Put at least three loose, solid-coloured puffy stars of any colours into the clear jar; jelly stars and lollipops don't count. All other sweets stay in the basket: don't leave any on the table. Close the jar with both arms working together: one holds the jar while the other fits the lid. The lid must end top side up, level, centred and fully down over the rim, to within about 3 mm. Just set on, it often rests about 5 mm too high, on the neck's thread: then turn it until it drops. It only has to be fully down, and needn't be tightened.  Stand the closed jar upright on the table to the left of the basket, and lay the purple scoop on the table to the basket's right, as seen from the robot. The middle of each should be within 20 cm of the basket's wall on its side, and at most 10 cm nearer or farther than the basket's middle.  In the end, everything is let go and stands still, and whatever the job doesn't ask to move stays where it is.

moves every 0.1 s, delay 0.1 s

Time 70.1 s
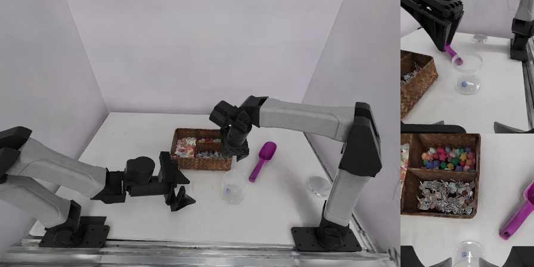C541 R527635373499591542600500501039 L492645346590533527529499404073

R499501544506503497508
R499501547506504497508
R499502554507505498506
R501503543506504497500
R502503542506504497508
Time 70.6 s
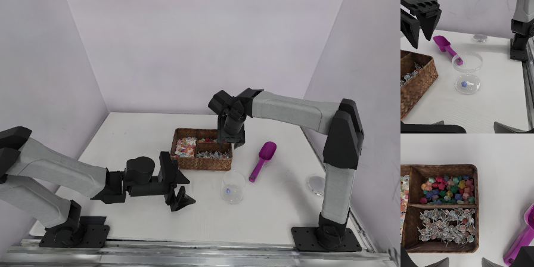C541 R526635389501587549600501494047 L492645346590533527529499404073

R501503544506504497508
R501503549506504497505
R504504543505504496500
R502508536504503496500
R499510530503502496500
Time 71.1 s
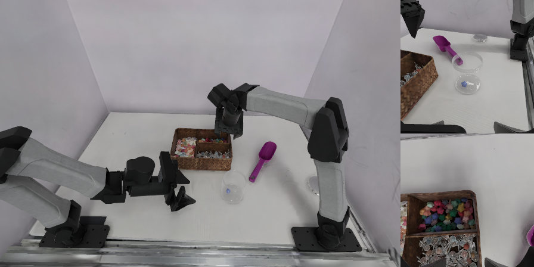C541 R526635402505584554599501489055 L492645346590533527529499404073

R499511528502502497500
R500511526502502497500
R502510524502502497500
R502509522502502497500
R502508520501502497500
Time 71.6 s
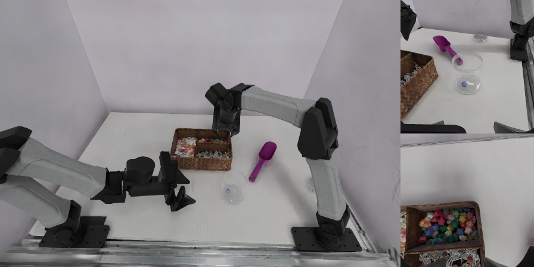C541 R524637408507583555599501487055 L492645346590533527529499404073

R502510519501502497500
R503513517500501496500
R505514514499501495500
R505512513500501496500
R506509511500501496500
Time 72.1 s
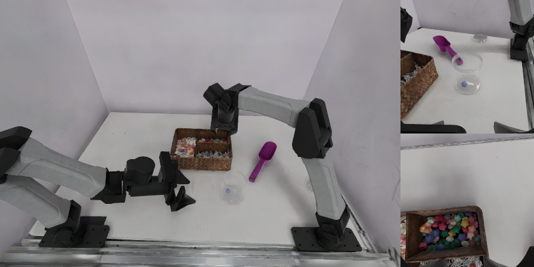C541 R523638411508583555599500486055 L492645346590533527529499404073

R506507511500501497500
R506508511500501497500
R505508511500501497500
R505508510500501497500
R505507510500501497500
R505508510500501497500
R505508510500501497500
R505508510500501497500
R505507510500501497500
R505507510500501497500
R505507509
R504505508
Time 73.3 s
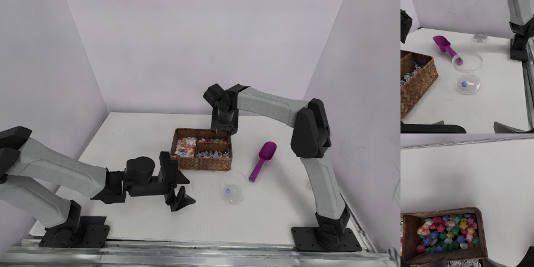C541 R524639412509583555599499485055 L492645346590533527529499404073

R503504507
R503504507
R503504507
R503505507
R503505507
R503505505
R503503505
R502502504
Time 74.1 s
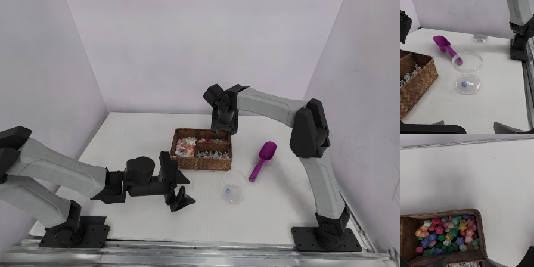C541 R524640413510583555599498485055 L492645346590533527529499404073

R502502504
R502502504
R502502504
R502502504
R502502503
R502502502
R501502501
R501502501
R501502501
R501502501
R501502501
R501502501
hold
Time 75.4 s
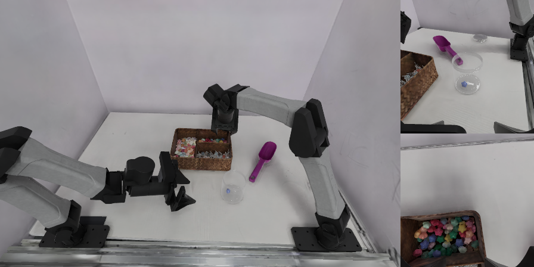C541 R525640413510583555599498485055 L492645346590533527529499404073

hold
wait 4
R500502501
R499505503
R498512507499500499495
R497519511498500498495
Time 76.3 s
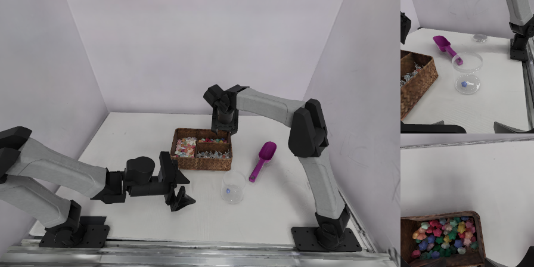C541 R525641414511583555599497485054 L492645346590533527529499404073

R497524514498501497495
R497527514498501497495
R498528513498501497495
R499525512498501498495
R499518509499500499495
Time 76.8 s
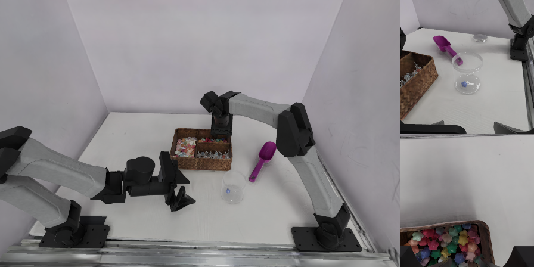C541 R524652419515584552598492484041 L492645346590533527529499404073

R499514508500500499495
R497511508500500500495
R497511508500500500495
R498511506500500500495
R499510505
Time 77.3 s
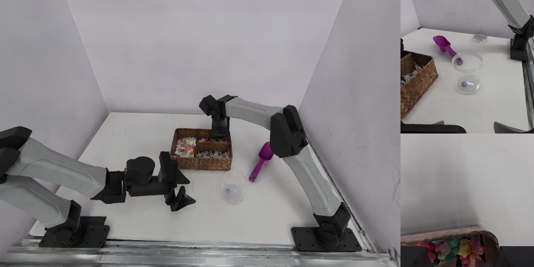C541 R524658422517585550598490484027 L492645346590533527529499404073

R498507504
R498507504500500500500
R498508504
R499510504
R500508502
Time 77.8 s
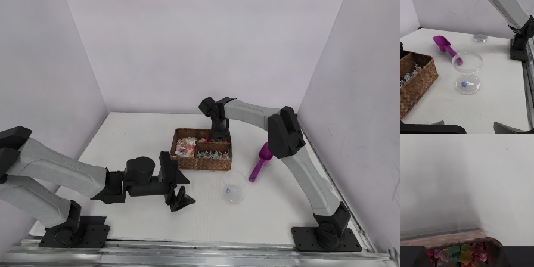C541 R524661424518585550598489484027 L492645346590533527529499404073

R499505501
R499504500
R499503500
R500503499
R500504499
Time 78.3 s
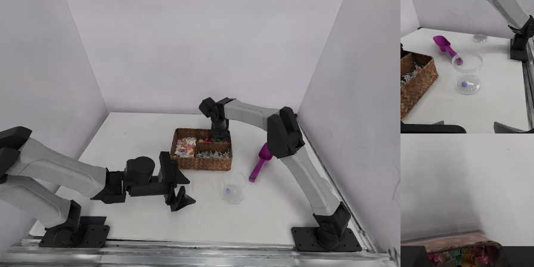C541 R524662424518584551598490483027 L492645346590533527529499404073

R500504499
R500503499
R500503499
R500504499
R500503499
R500504499
R500504499
R500504499
R501507498498500499496
R502510497497500498500
R501509497498500498495
R502507497498500498495
R502507497498500498495
R502507496498500498495
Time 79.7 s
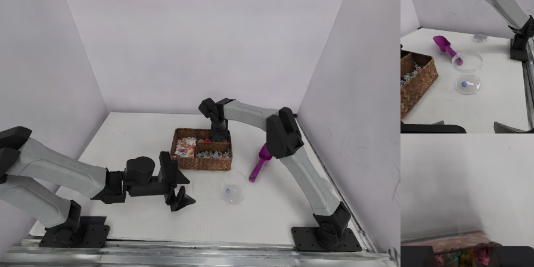C541 R524662425518585550598489483018 L492645346590533527529499404073

R502507496498500498495
R502507496498500498495
R503507496498500498495
R498487498502500502508
R494467499505499505500
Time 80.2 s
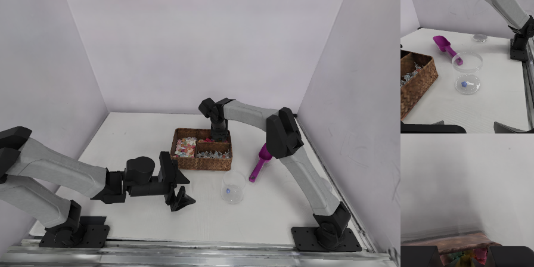C541 R524662425518585550598489483015 L492645346590533527529499404073

R494456496506498506500
R494445493508498507500
R497445489507498506500
R501453486505498505500
R502472485502498502500
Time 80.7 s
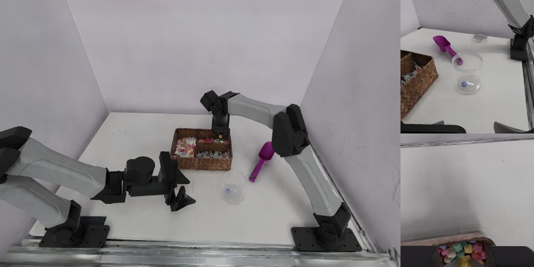C541 R523652425514582555598495483015 L492645346590533527529499404073

R502486485
R500495487
R499496489499498500500
R497494491
R496492492
